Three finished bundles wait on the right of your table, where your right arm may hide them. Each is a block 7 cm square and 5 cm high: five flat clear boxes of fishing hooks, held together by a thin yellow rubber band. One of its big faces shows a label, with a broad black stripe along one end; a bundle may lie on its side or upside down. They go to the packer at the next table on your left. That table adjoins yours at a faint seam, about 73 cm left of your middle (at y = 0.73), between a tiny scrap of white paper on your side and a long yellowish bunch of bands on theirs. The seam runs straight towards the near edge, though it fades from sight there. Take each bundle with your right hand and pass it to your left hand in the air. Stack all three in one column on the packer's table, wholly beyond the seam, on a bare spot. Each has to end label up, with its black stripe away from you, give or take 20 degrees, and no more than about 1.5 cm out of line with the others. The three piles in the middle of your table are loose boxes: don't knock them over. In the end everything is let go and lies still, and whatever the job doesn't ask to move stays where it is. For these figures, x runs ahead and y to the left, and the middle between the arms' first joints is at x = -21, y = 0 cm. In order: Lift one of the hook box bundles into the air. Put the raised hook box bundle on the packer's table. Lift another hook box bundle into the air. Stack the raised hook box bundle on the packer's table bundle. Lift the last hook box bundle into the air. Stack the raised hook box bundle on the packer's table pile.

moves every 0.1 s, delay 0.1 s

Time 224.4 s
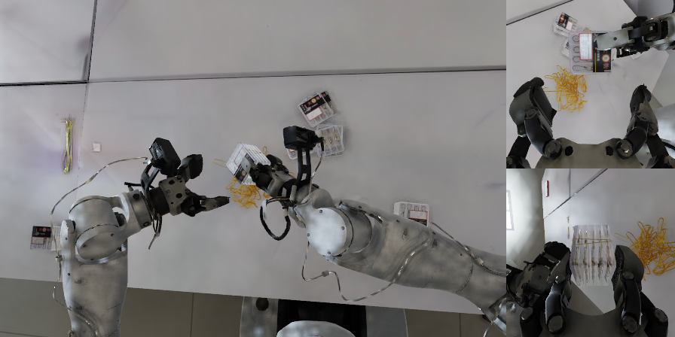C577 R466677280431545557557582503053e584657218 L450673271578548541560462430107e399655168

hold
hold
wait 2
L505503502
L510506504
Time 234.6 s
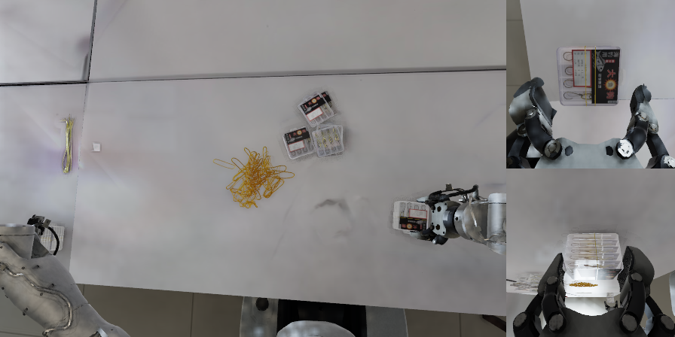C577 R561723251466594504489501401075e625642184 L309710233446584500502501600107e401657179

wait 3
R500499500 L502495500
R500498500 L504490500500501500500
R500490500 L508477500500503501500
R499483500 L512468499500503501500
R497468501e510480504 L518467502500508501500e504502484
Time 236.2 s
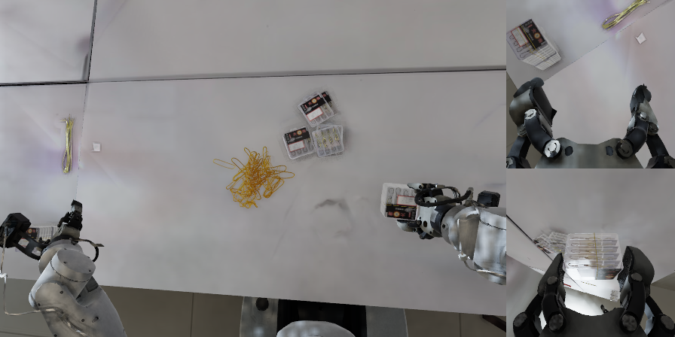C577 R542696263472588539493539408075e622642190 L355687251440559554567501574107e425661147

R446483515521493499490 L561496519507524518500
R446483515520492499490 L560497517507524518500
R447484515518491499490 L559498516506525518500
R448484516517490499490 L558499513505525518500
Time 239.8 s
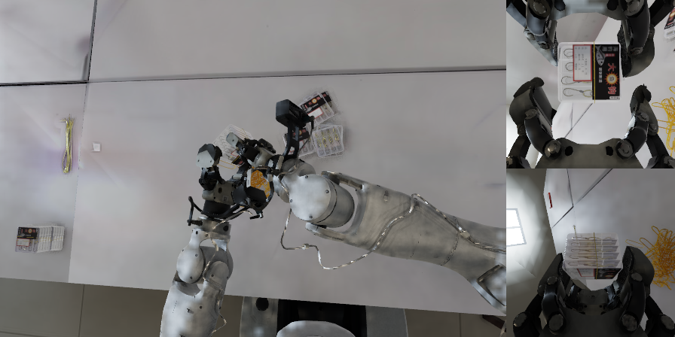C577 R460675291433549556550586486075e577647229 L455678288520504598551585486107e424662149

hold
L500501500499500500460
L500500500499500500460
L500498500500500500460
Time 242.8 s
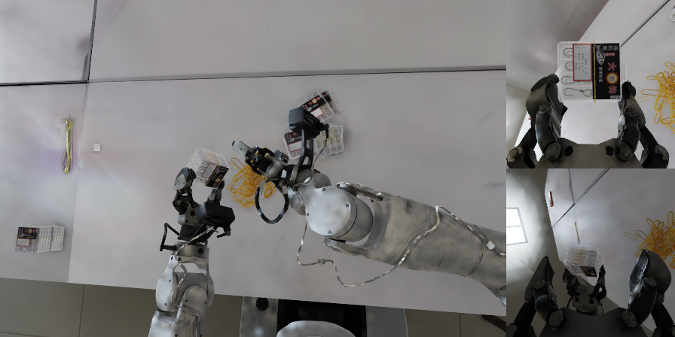C577 R469669284432549555550586485107e587648226 L429680272502517599575565488075e425652133

R517489488 L435503477492481484490
R513491491 L436504477493479483490
R509495494e511492501 L436503477494478483490
R505498497e507491504 L437504476494477484490e514499496
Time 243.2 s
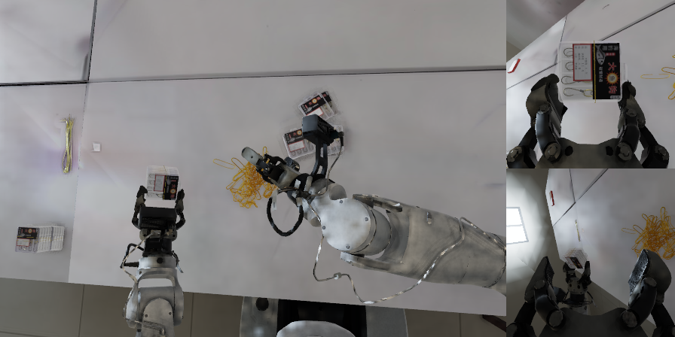C577 R473666280432549555549586485107e591647225 L403683263478530593590542507075e431650128

R503499500 L438503476495476484490e513503500
L441502476496475484490
L441501478497474485490
L444501479498473486490
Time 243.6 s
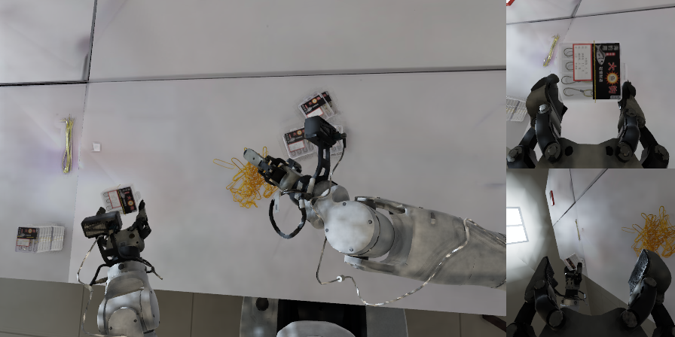C577 R473665280432549555549586485107e592645226 L382686254458544580591524535075e435653131

Re502492505 L445502479499473487490
Re502491506 L448503479499473488490
L448503479499472488490
L450503480499471488490
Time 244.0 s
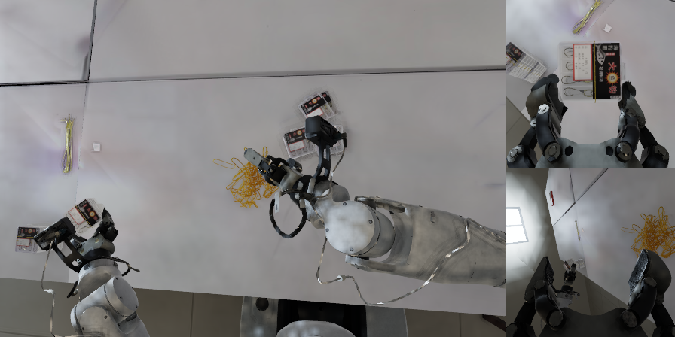C577 R473665280433548556550586485107e593643227 L360689245440556556573509568075e436660141

L450502480499471489490
L453501482500473491490
L455501482500474492490
L467501487500481494490
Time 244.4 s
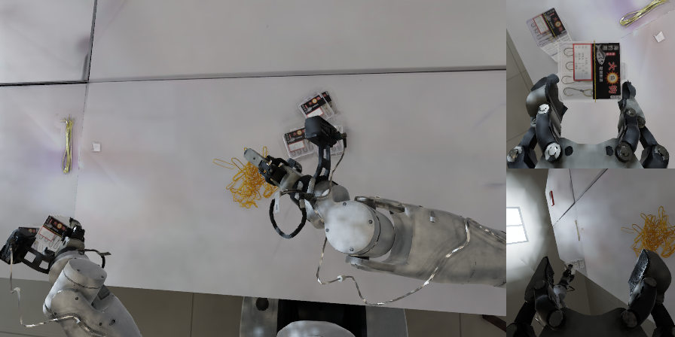C577 R473665280432549556549586485107e593643227 L340691235432568526537501593075e430666155

Re501493505 L477499492500488497490
Re501493504 L488500496500494498490
L495498499
L498498500
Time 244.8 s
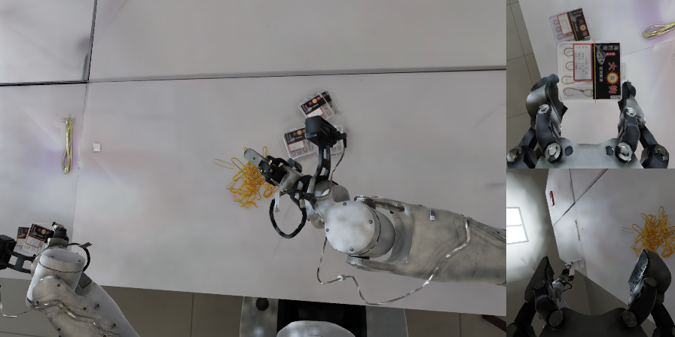C577 R473665280432548556549586485107e593642228 L336691234432570521530500595075e426667160

L498498499
L498498499
L499498500
L499499500
hold
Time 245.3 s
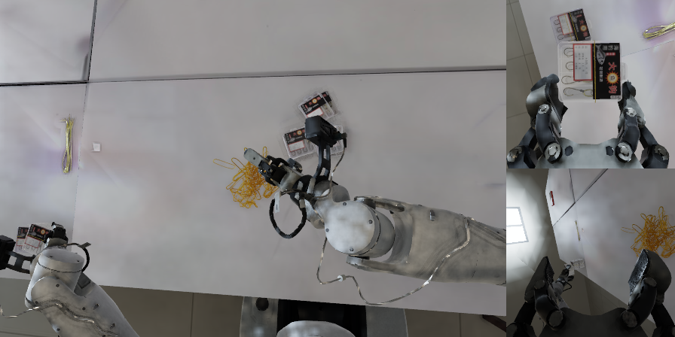C577 R473665280433549556549586485107e593641228 L335691234432570521530500596075e426667161

hold
L493500500500498501490
L486500499500495501490
L473501499500490500490
L463502499500487500490
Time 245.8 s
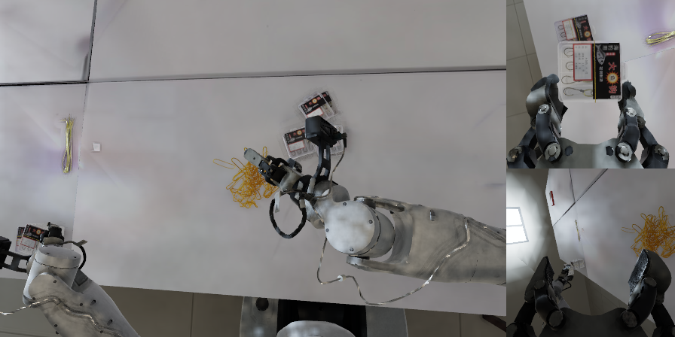C577 R473665280432548556549586485107e593641228 L327691233429569514520501598075e421666167

L458503500500486500490
L458505499500486500490
L466508500500490500490
L475511500500494499490e494497526
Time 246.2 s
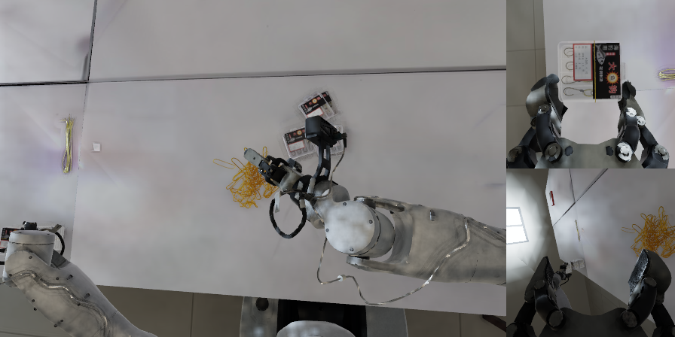C577 R473665280432548556549586485107e593641228 L313693233427569502504501600075e415665176

L487514500e502500519
L495514501
L500512501
L501508500
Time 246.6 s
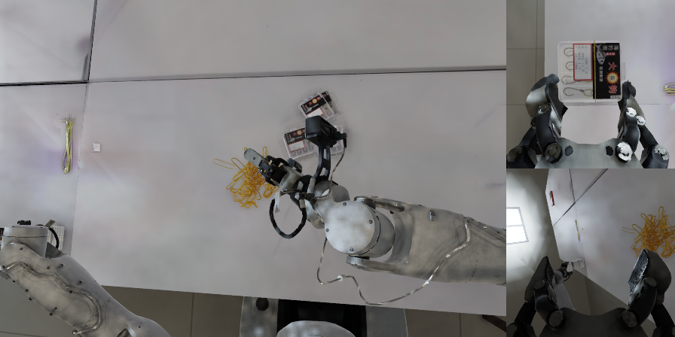C577 R473665280432548556549586485107e593641228 L309697233428569500502501600075e414664182

L501505500
L502504500
L502502500
L501502501
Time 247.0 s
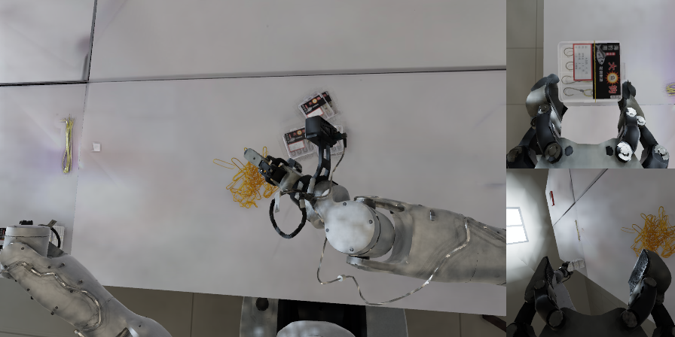C577 R473665280432548556549586485107e593641228 L309698233428570501502501600075e414664182

L501502501
L501502500
hold
L501501500500500500533
L500500500500500500533
L501500500500500500528
L501500500500500500509
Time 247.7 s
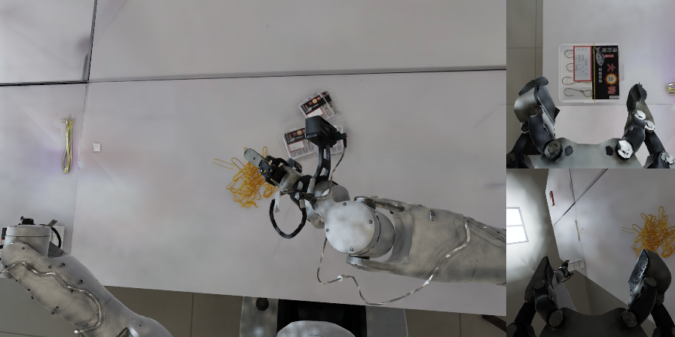C577 R473665280432548556549586485107e593641228 L309698233428569501502501600106e414665182

hold
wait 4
L503496500
L505491500500501500500
L511481500500503500500
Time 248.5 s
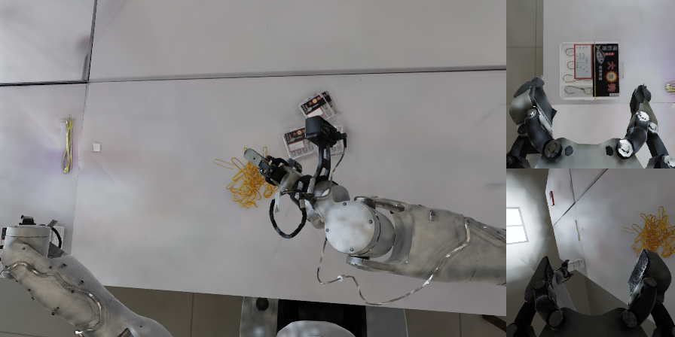C577 R473665280432548556549586485107e593641228 L311697233428570501502501600107e415665181

L515474500500503501500
L520471502500506501500
L524474504500509500500e510504489
L529481507500513501500e516505484
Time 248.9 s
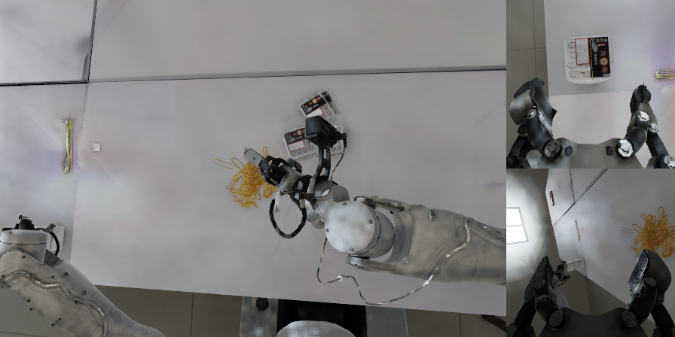C577 R473665280432548556549586485107e593641228 L319686234429570507511501599107e417666175

L534488509501517501500
L528495506500514500500
L518497503500509500500
L509499503500505500500
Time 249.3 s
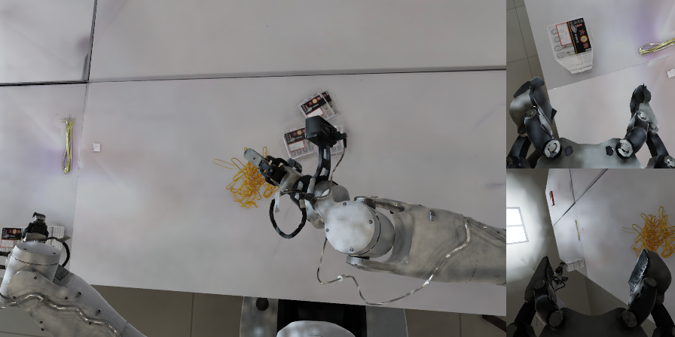C577 R473665280432548556549586485107e593641228 L330683237432570521530500595107e422667169

L503499501
hold
hold
hold
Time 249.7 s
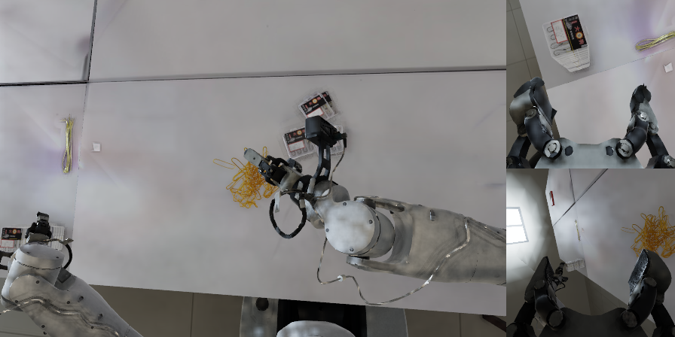C577 R473665280432548556549586485107e593641228 L331683237432570522531501595107e423667168

hold
hold
hold
hold
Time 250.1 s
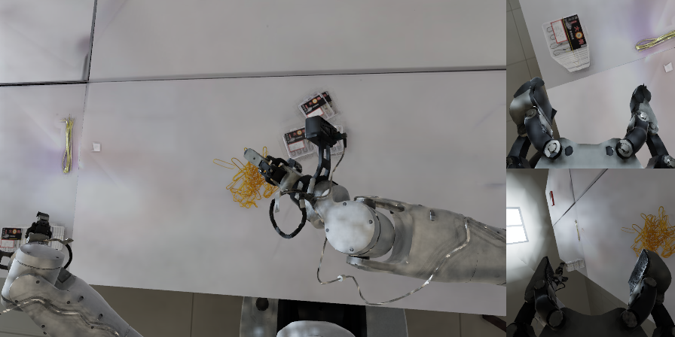C577 R473665280432548556549586485107e593641228 L331683237432570522531501595107e423667168

hold
hold
hold
hold
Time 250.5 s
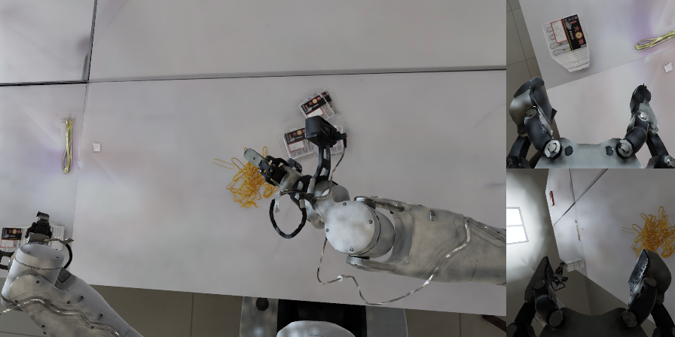C577 R473665280432548556549586485107e593641228 L331683237432570522531501595107e423667168

hold
hold
hold
hold
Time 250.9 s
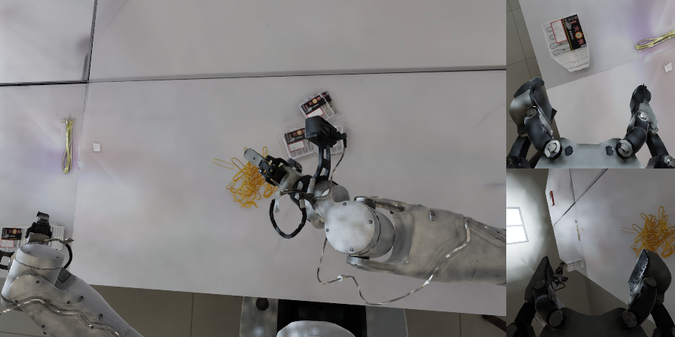C577 R473665280432548556549586485107e593641228 L331683237432570522531501595107e423667168

done
